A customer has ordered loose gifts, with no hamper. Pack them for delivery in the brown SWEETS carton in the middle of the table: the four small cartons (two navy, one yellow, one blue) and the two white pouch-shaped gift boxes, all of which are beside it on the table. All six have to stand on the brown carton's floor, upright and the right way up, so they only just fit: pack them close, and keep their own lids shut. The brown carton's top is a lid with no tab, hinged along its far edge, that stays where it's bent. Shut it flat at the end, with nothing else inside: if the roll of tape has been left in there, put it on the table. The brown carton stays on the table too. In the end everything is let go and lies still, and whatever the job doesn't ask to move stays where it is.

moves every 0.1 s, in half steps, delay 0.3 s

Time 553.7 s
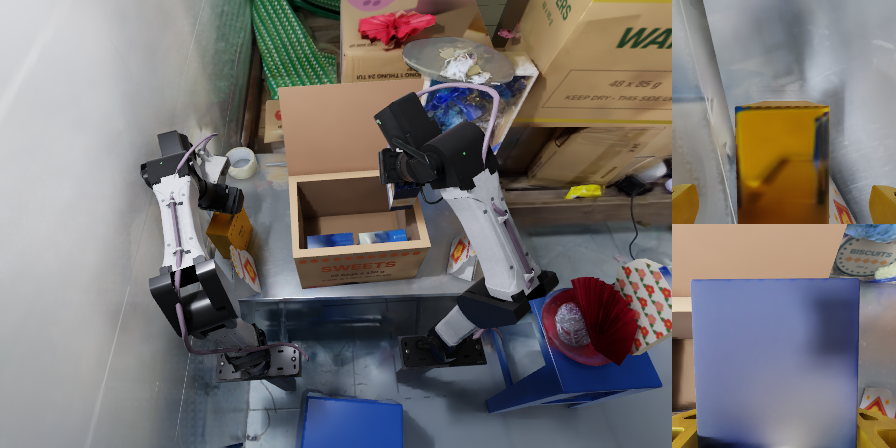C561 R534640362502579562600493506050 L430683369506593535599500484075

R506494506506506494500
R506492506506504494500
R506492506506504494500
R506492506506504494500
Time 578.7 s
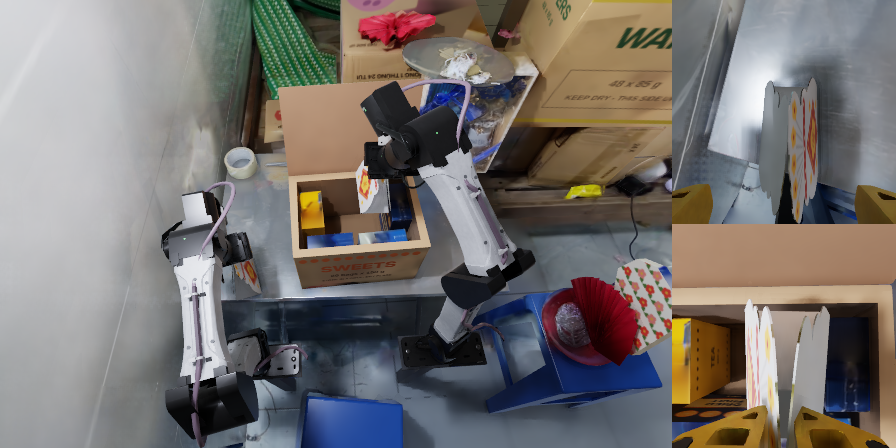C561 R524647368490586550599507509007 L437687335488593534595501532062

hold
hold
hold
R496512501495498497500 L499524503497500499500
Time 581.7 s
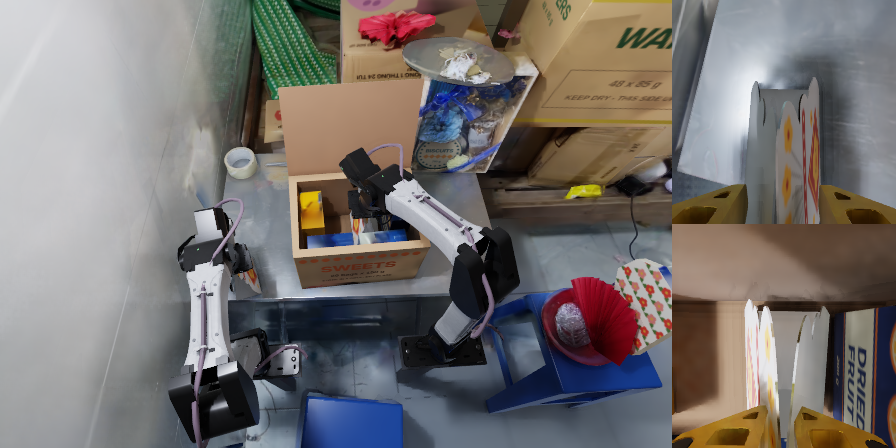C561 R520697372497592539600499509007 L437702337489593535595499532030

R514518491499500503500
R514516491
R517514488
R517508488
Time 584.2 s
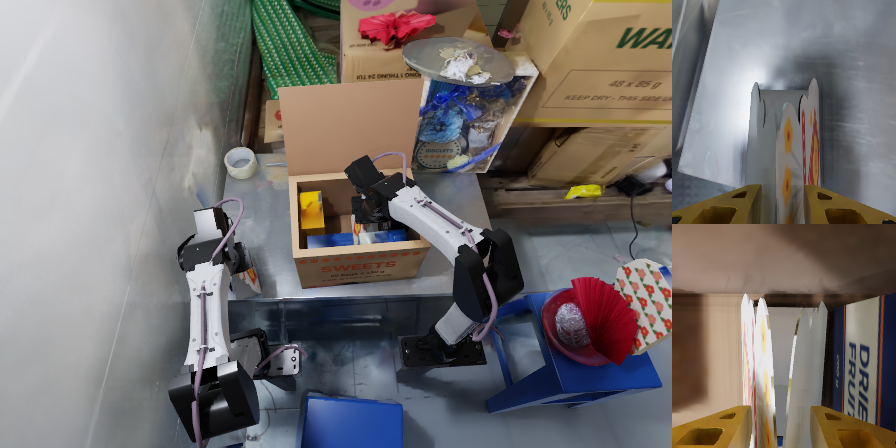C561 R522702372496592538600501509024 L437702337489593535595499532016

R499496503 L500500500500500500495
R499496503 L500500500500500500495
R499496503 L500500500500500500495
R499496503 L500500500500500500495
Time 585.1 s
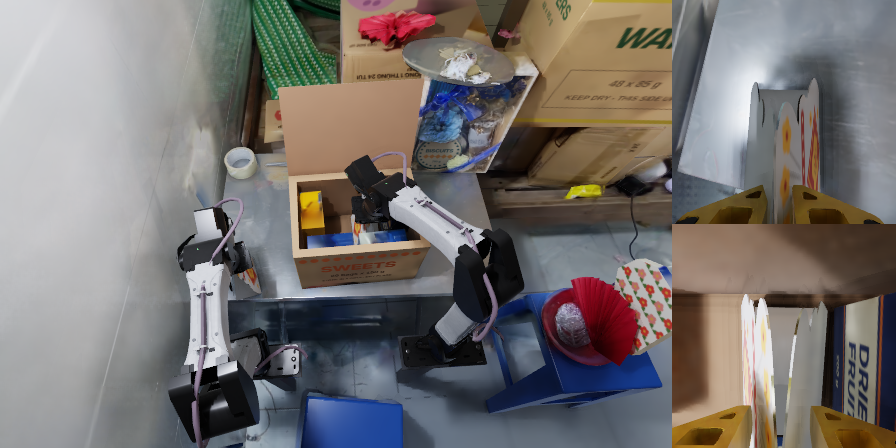C561 R522702372496592538600501509024 L437702337489593535595499532006

R491430511507500502500
R490428507507500502500
R487430500504500501532
R482430495504498501532
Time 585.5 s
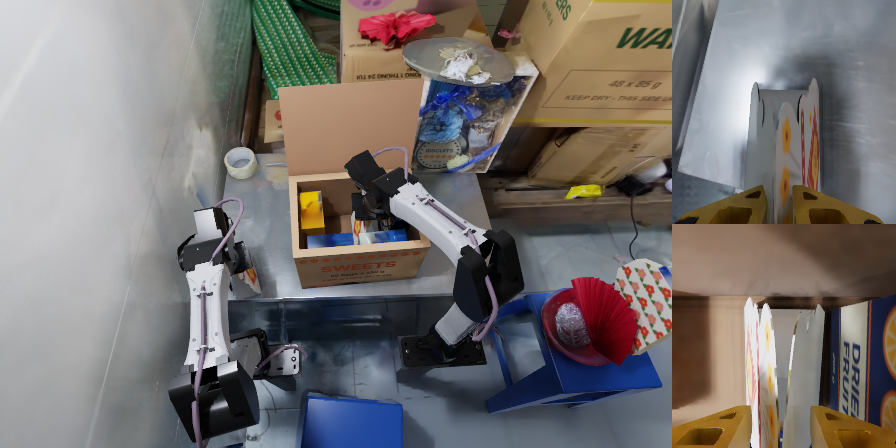C561 R522695372495592539600501509024 L437702337489593535595499532007

R489432493504498501540
R496440487502496499532
R522446483500496500525 L500472506503500501500
R540444479501496502510 L500446513507500502500
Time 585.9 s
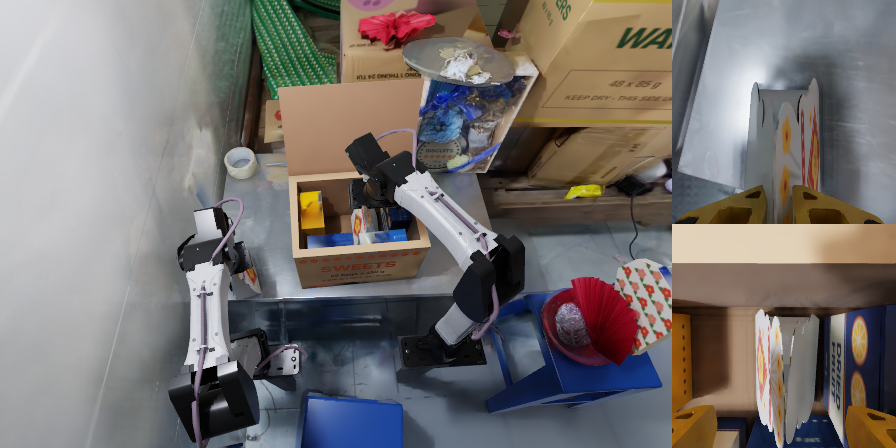C561 R521683372494591541599502510063 L437702337489593535595499532007

R558452478503494501500 L502422518509502503500
R568460483503494503500 L505416517507504502500
R570470482501494502500 L511416515505506503500
R543490484497492499500 L511446515504506501500
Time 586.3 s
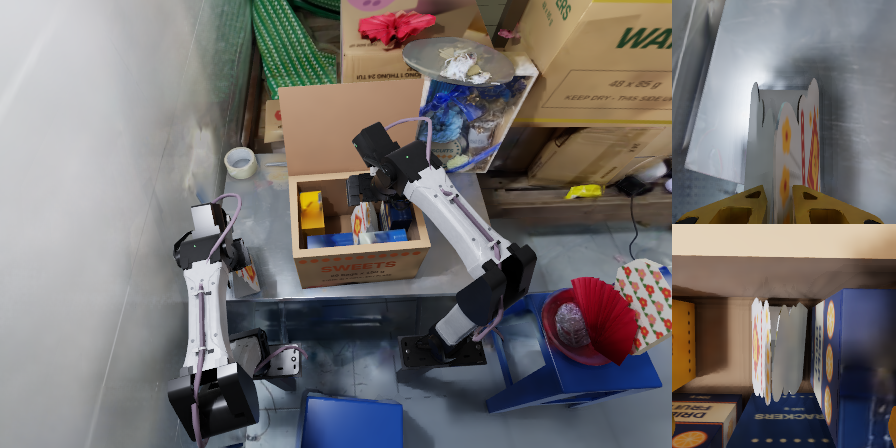C561 R526674368494591540599502511094 L437697338489593536595499532007

R541500485496492499500 L515446514505508503500
R550504484496492499500 L521440512503510501500
R569502480496494499500 L522422518506512500500
R547510481494494500500 L516444516507508502500
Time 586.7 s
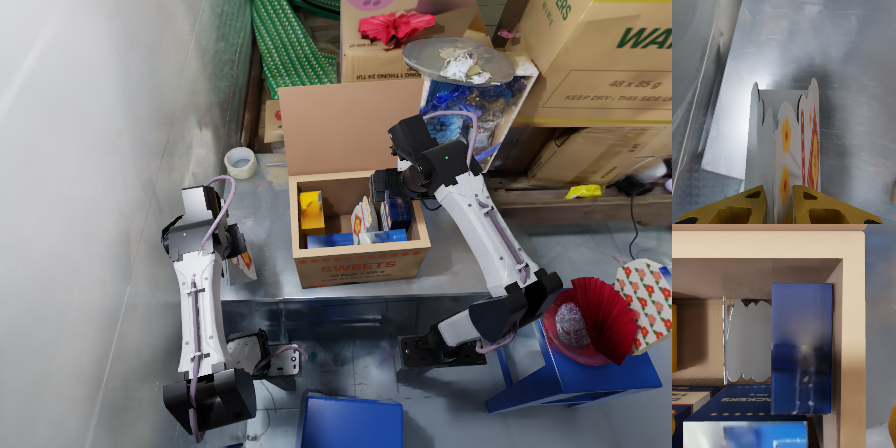C561 R538666366493590544599503511094 L438683340489592538596499529007

R545514482494492500500 L520446517506508500500
R551520482491492499500 L528442514503512501500
R567518479491494499500 L530426522506512500500
R543516484492492500500 L522446518506508500500
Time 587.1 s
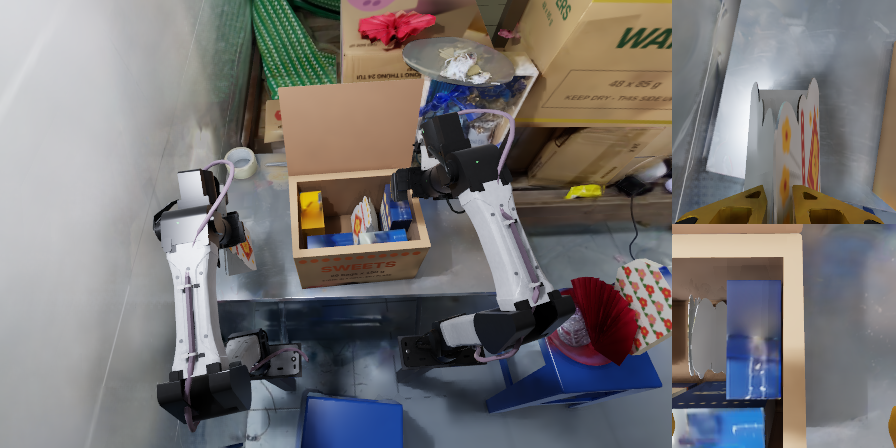C561 R549662364492588546599503510094 L441672342491591541597499524007

R541516485494490500500 L524450518506506500500
R550518484494490502500 L533446517506508498500
R565516482494494502500 L539430523508510500500
R539518486494492502500 L526450517508506500500
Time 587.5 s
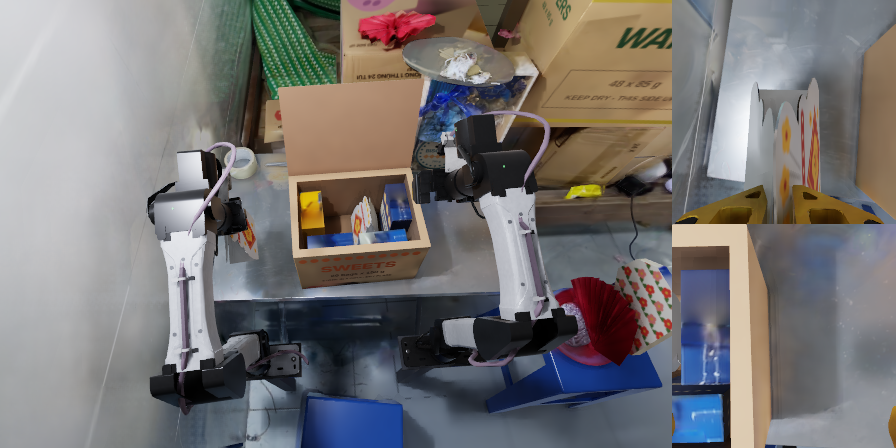C561 R561661362494588547600502508094 L445661344493590544598498518007

R538518488494490502500 L533456519508504498500
R550516486494492502500 L543454518505504496500
R557516486496494501500 L545452522507504496500
R549512489496494501500 L550460524507500496500
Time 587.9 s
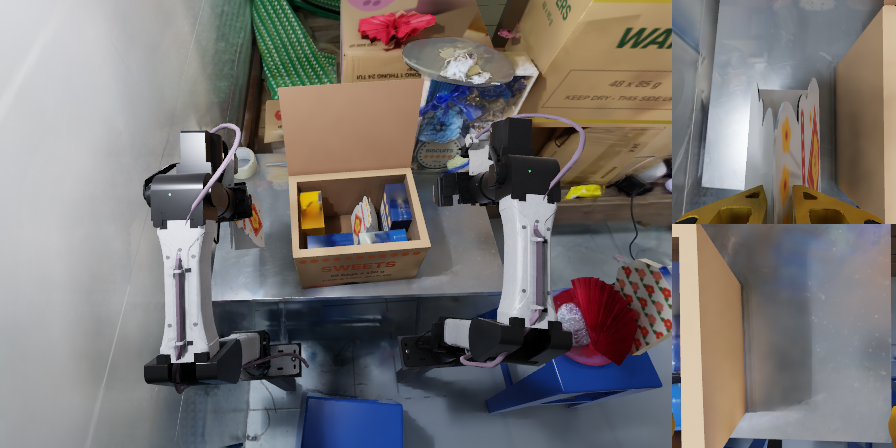C561 R571660359496588548600501506094 L450652347497588548599497512007

R544510488496494501500 L558466526507496496500
R534510494496494501500 L551476524506494498500
R516508503499492503500 L552486526504492499500
R499508509499492503500 L558492526504490499500
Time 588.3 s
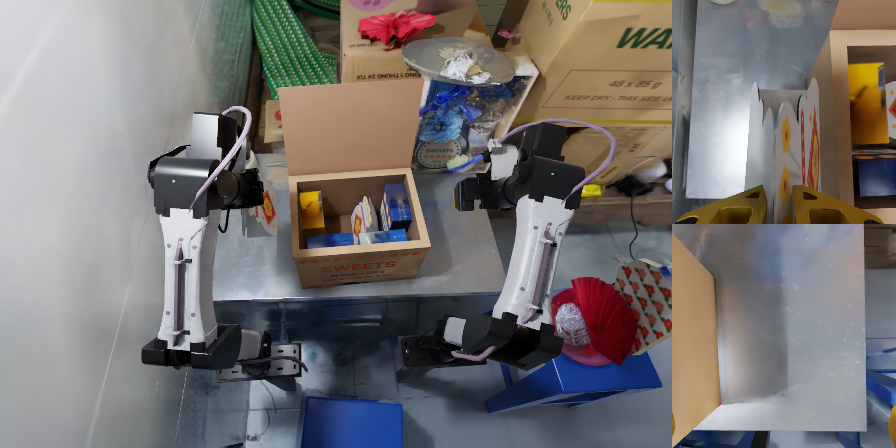C561 R583660356499589546600500503094 L460643351503585552600493505007

R495510510497494505500 L568494531505492496500
R495510510497496505500 L547498523503490497500
R495510510497496505500 L547500523504488499500
R495510510497496505500 L558502526504490499500
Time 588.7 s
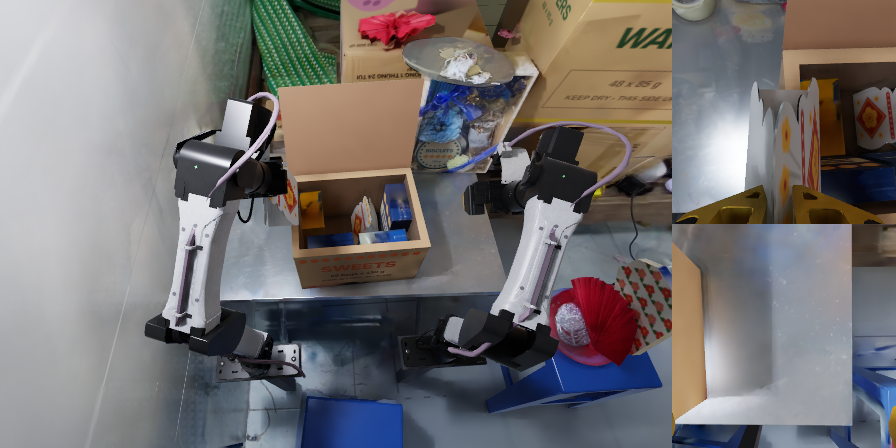C561 R586660355499588547600498505094 L472640355507584553599490503007

R497510509497498505500 L572506530504490499500
R498508507 L550508526502490499500
R499506504 L545510524503488501500
L542506520504490501500
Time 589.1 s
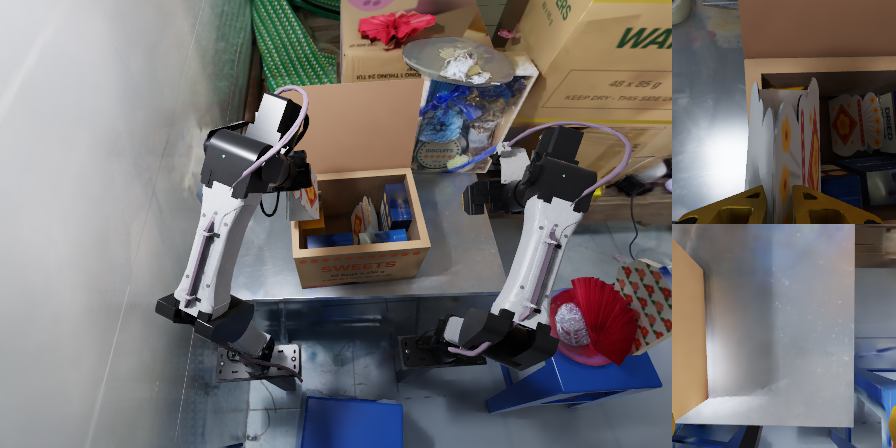C561 R585660355498588547600499506094 L481640358508584554599488504007

L546508519504492501500
L540510519504492501500
L526506517504492501500
L524504516504494501500
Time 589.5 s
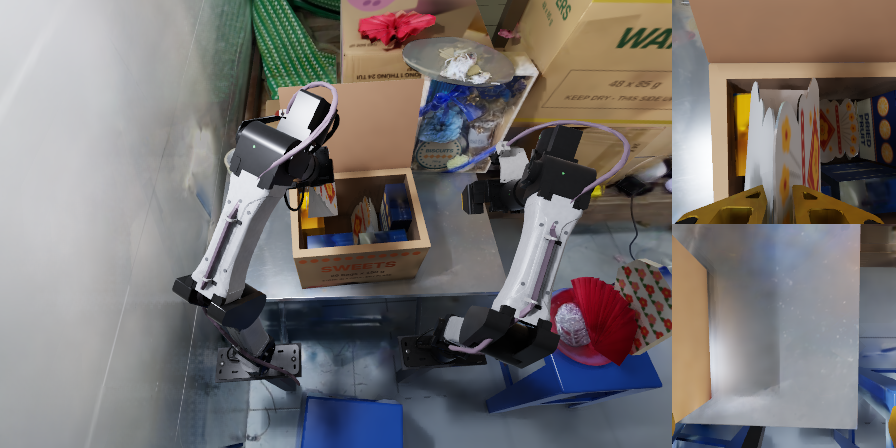C561 R585661356497589546600500507094 L491642361508584553599487505007

L521502514506494500500
L523504514505496503500
L521504512505496503500
L519506513505496503500
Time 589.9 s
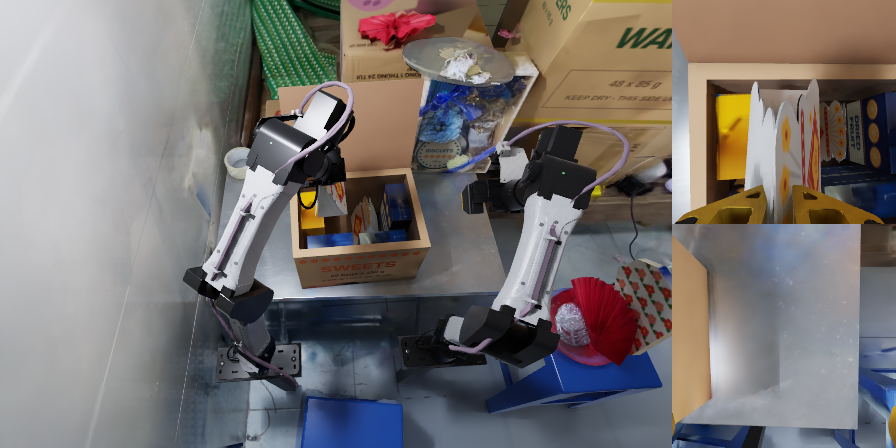C561 R585661356497589546600500507094 L495644362509584553599486506007

L518506511505496503500
L519504513505496503500
L514506512503496503500
L510504512503496503500
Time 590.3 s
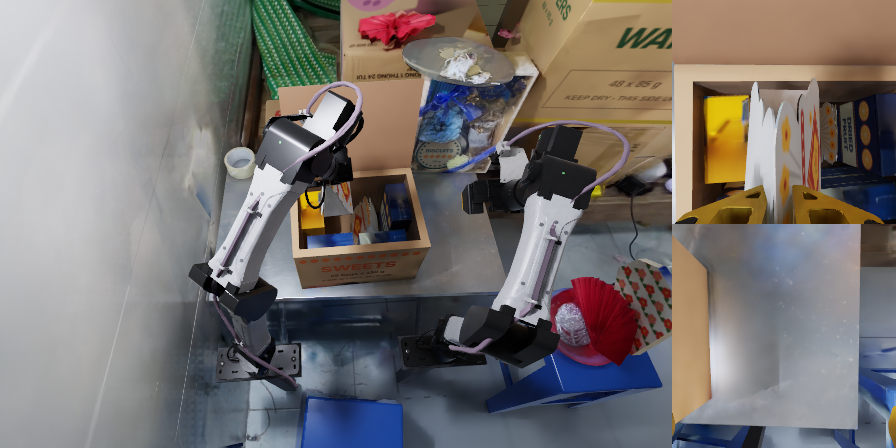C561 R585661356497589546600500507094 L498644363509584554599486506007

L504502507503496503500
L504500505505496503500
L502502506503496503500
L501502504503496503500
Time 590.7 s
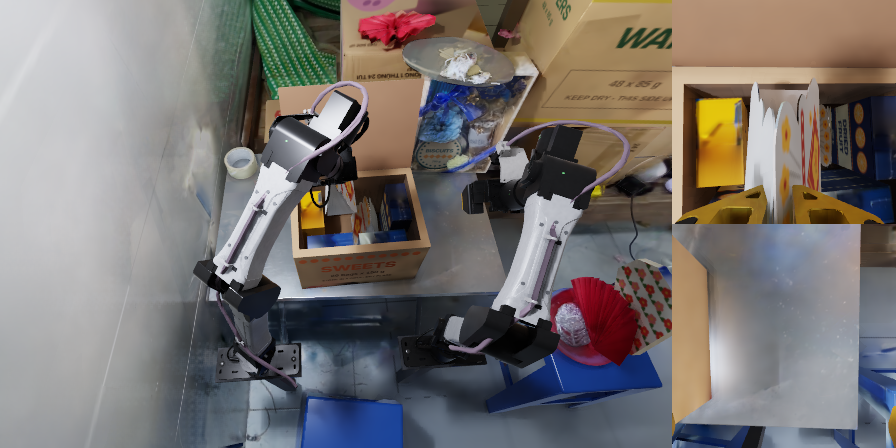C561 R585661356497589546600500507094 L500644364509584554599485506007

L502502506
L501502504
L501504504
L501504504
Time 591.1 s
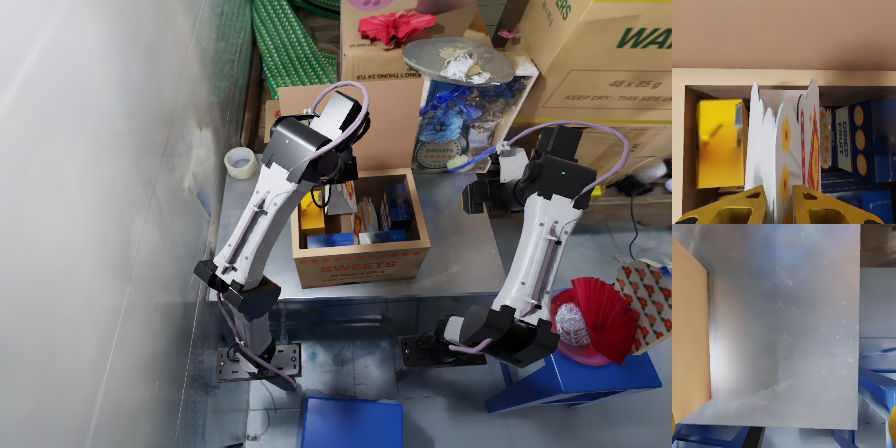C561 R585661356497589546600500507094 L500644364508583554599486507007

L501504502
L502506499
L502504499
L499504498
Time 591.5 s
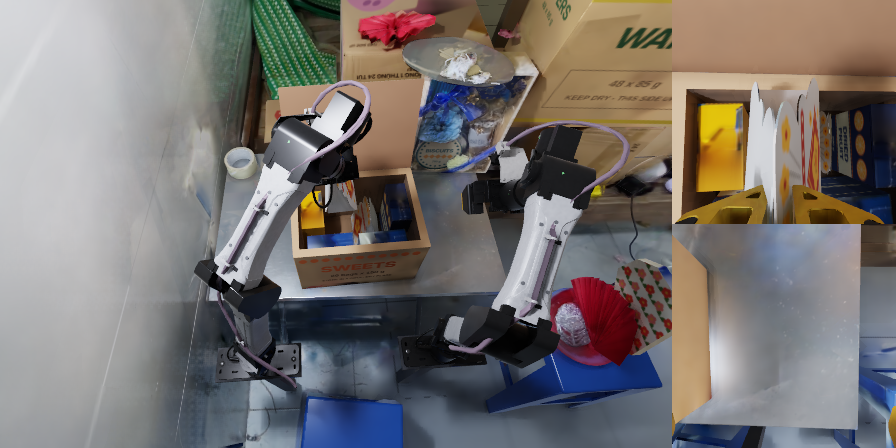C561 R585661356497589546600501507094 L500644365507583556599486508007

hold
hold
hold
hold
L505512503497502505500
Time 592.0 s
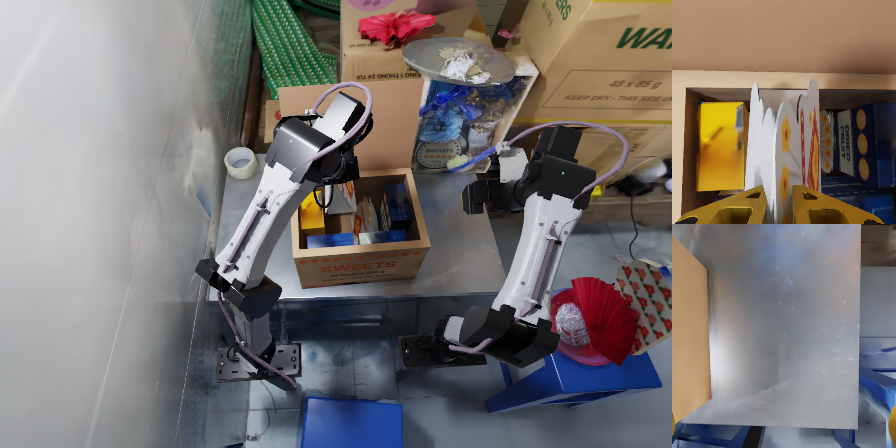C561 R585661356497589546600501507094 L500645365507583555599487508007

L508526506493504511500
L513542508488504514500
L513554508484504516500
L513552507486504515500
L510546505487502512500
L511544507488502510500
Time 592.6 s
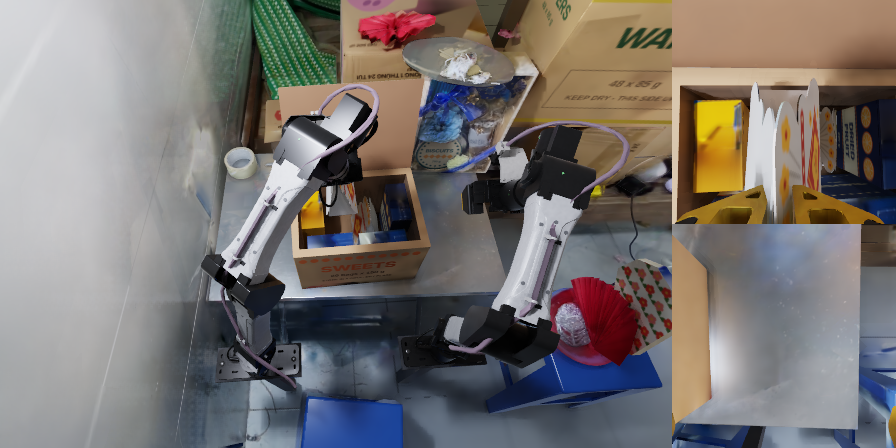C561 R585661356497589546600501507094 L502650366503586551599492508007

L511544507488500510500
L511546507490498507500
L511546507492496507500
L506550505492496507500
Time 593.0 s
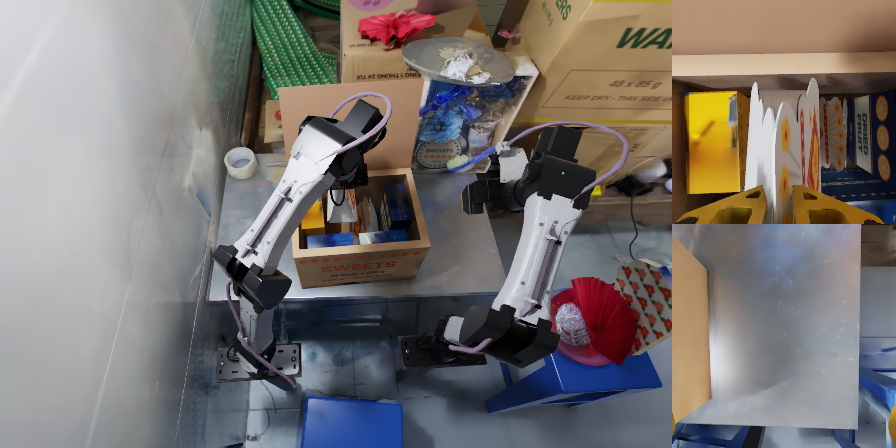C561 R585661356497589546600501507094 L504657367499589545600497507007

L501554504492494507500
L501568502492496507500
L498574501495496504500
L494574495
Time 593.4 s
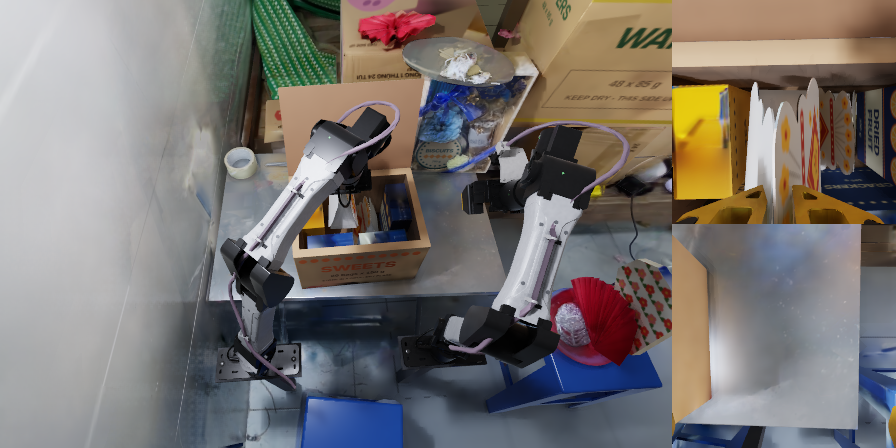C561 R585661356497589546600501507094 L505664368496591541600501508007

L491560490
L489550491503500497500
L487544492
L487528492
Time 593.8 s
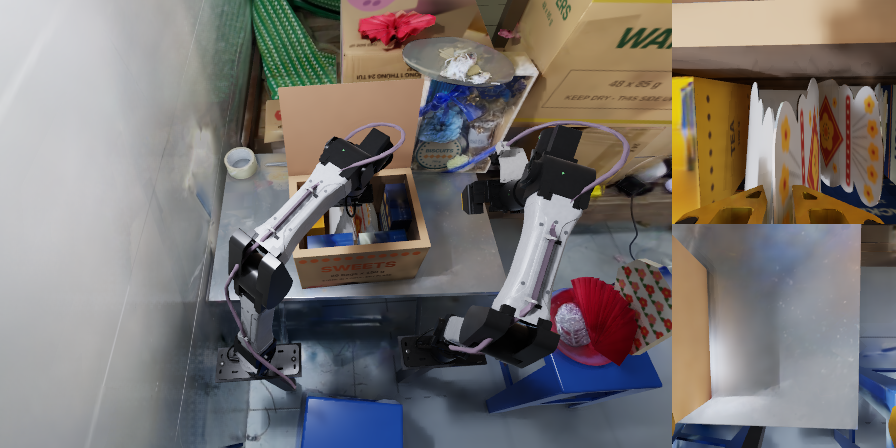C561 R585661356497589546600501507094 L506683370492593536599505510007

L488520495503504497500
L490512501505504496500
L488510502503504497500
L489508499
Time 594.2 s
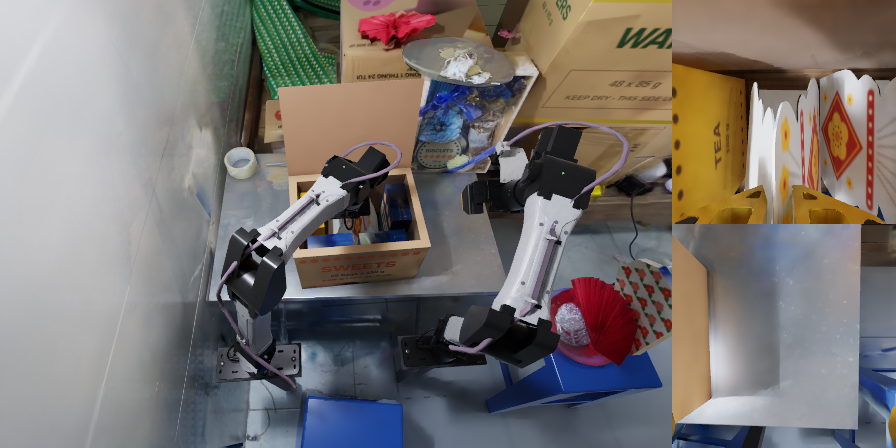C561 R585661356497589546600501507094 L506693369492593536599505510007

L490502501
L492496502503502497500
L493494504505502494500
L494496506505502494500
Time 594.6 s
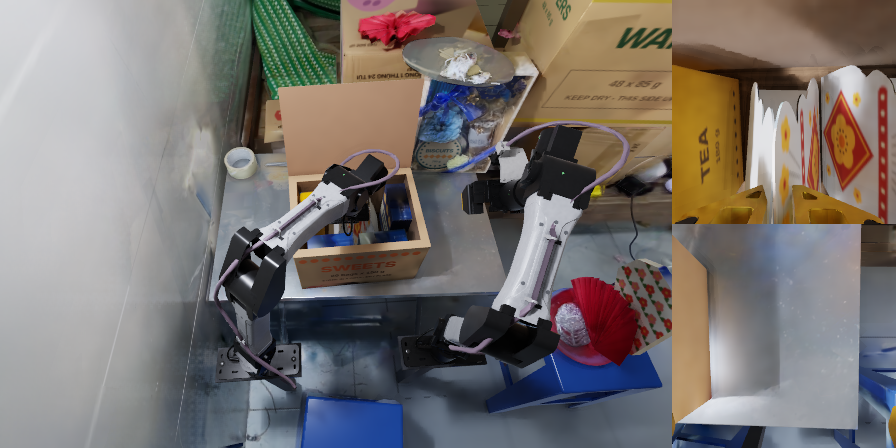C561 R585661356497589546600501507094 L505698369492593536600506508006

L493496504505502494500
L494498506505500494500
L491498505
L490498503
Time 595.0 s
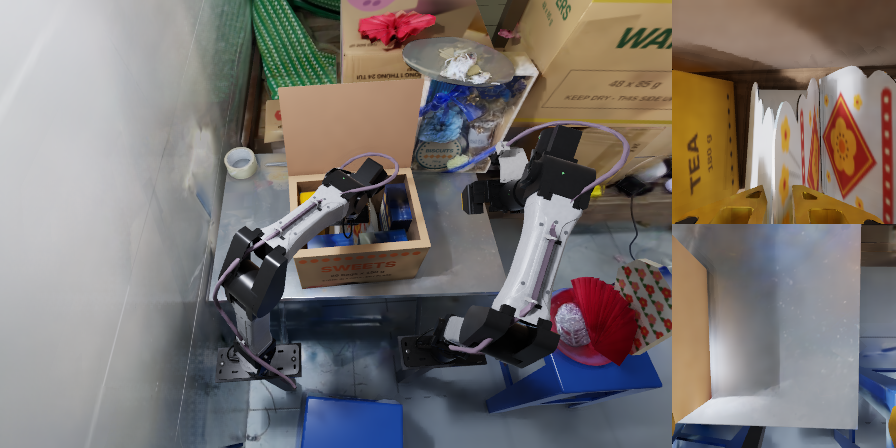C561 R585661356497589546600501507094 L506700369493592538600504507006

L490498501
L490498501
L490498501
L490498501
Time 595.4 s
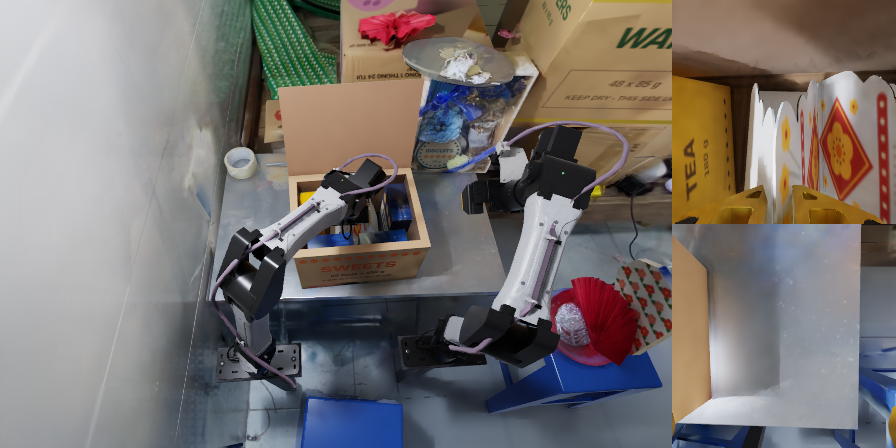C561 R585661356497589546600501507094 L506700370494592539600503507006

L492498500
L494496502
L496496501
L496496501
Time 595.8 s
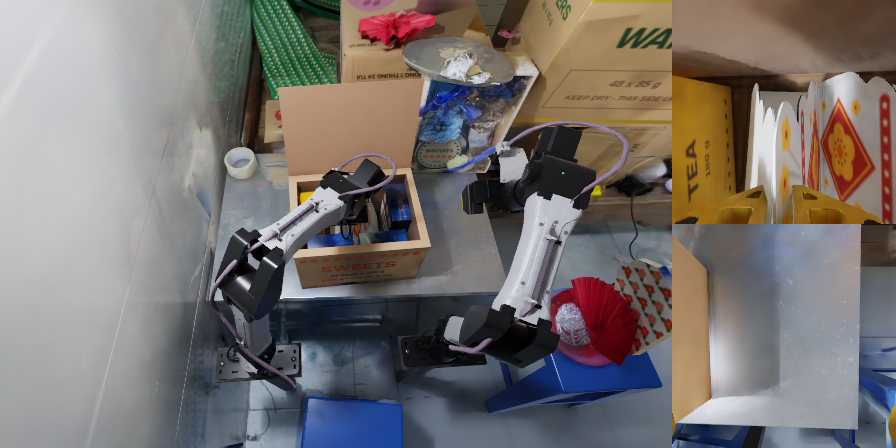C561 R585661356497589546600501507094 L506700370495592539600502507006

hold
hold
hold
hold
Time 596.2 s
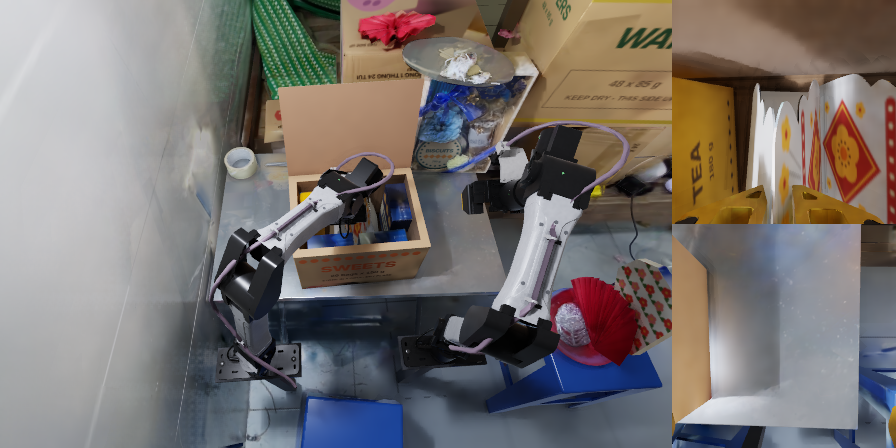C561 R585661356497589546600501506094 L505700370495592539600502507006

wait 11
L503498501500500500522
L503498501502500499522
L503498501502500499511
hold
hold
hold
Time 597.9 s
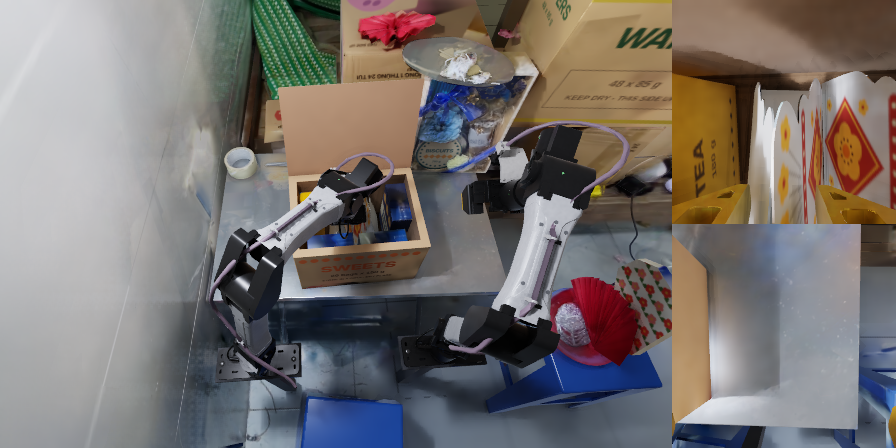C561 R585661356497589546600501506094 L504700370495592539600503507028

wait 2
L506472506502500499500
L509444510505500496500
L505418511505502494500
L497416505502502493500
L484408503500504487495
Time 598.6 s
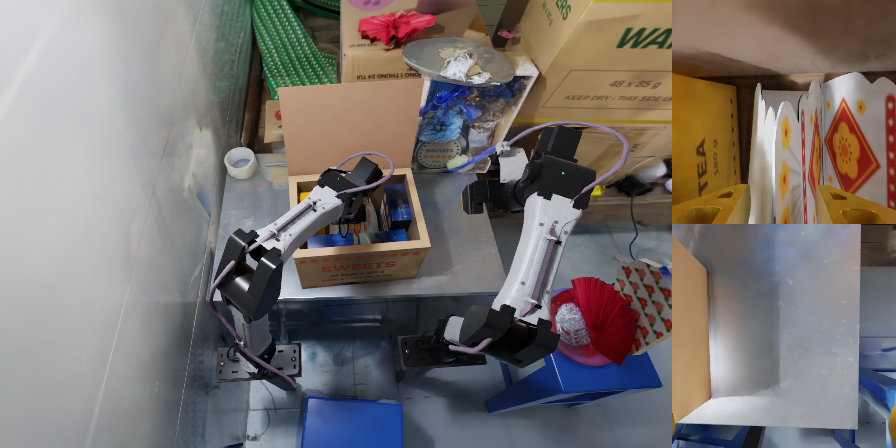C561 R585661356497589546600501506094 L505696370496592540600502507028

L472400505500504481495
L454396508503508470490
L446400509505510463490
L435414512508514458491
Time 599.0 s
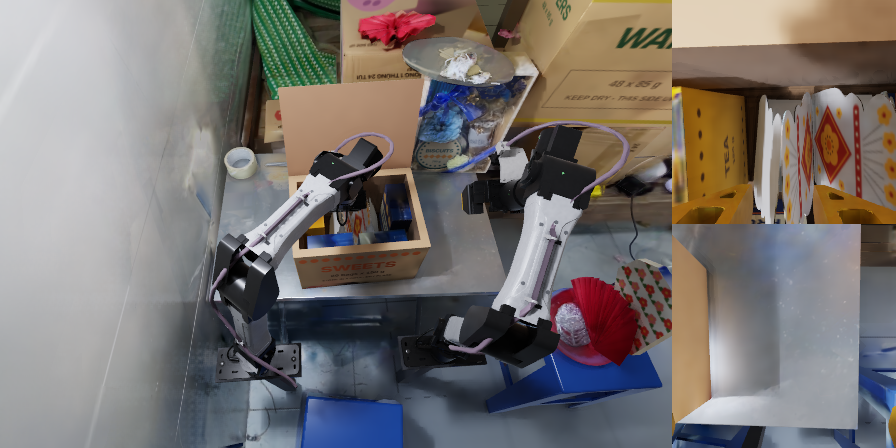C561 R585661356497589546600501506094 L502681371499591541600498508023

L436426516511518455493
L445444519513520454494
L455460518512524457495
L478484509504524465500
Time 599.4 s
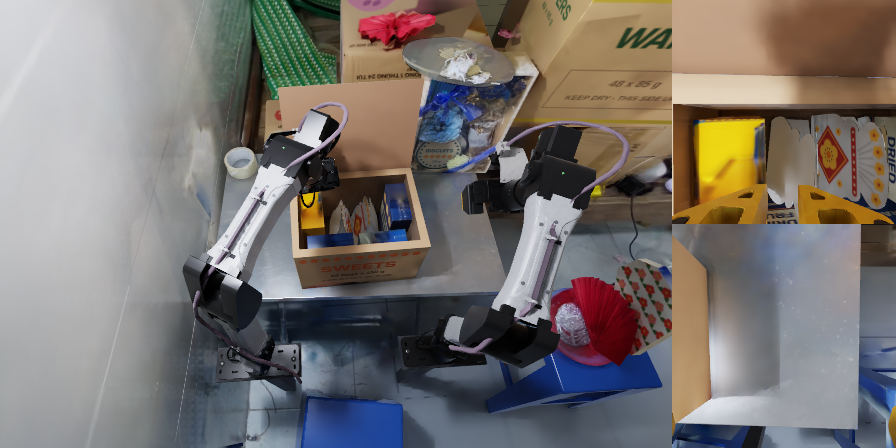C561 R585661356497589546600501506094 L488664376516586549597477508008

L479490513506524465500
L472486517511524461500
L476488512509520468500
L477486514511522467500
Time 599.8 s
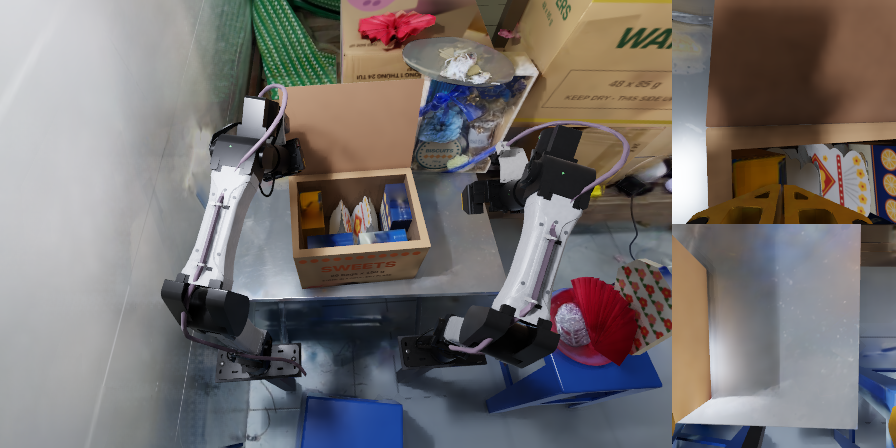C561 R585661356497589546600501506094 L478657380530577556592462503000

L476482522515524462500
L467484534518524459500
L470494539515526455500
L485508547513530454500
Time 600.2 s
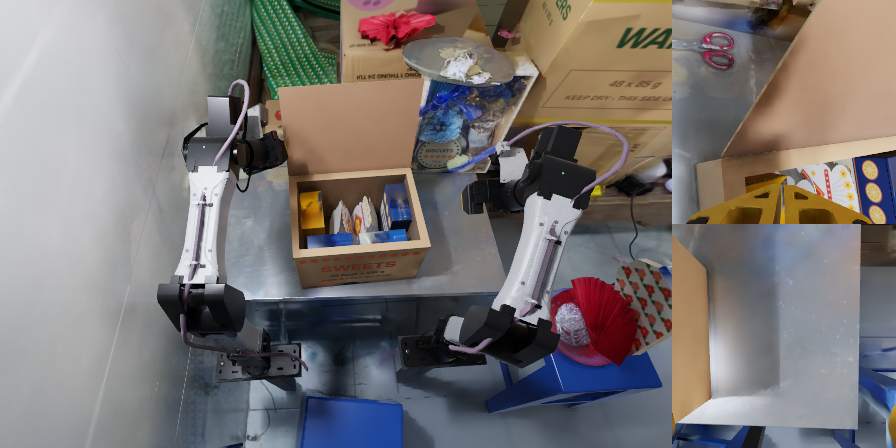C561 R585661356497589546600501506094 L468652385544565562585448494000

L491518553511532455500
L500520554511534455500
L504520553509534455500
L508522552507534454500
